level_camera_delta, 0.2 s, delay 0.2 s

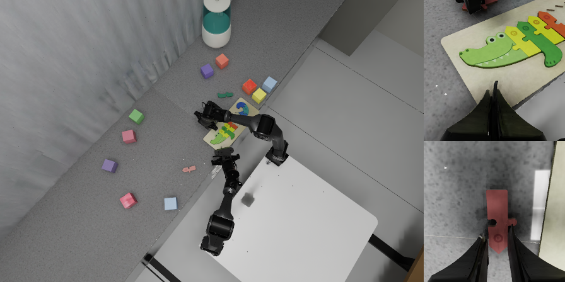R -34 1347 481, -7 98 17, 78 16 -60, 20. L 52 1348 327, -23 63 74, 97 5 25, 0. Camera 1365, 0 96 27, 100 0 0

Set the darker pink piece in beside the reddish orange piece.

R500491500501500502519 L499502499499499500500
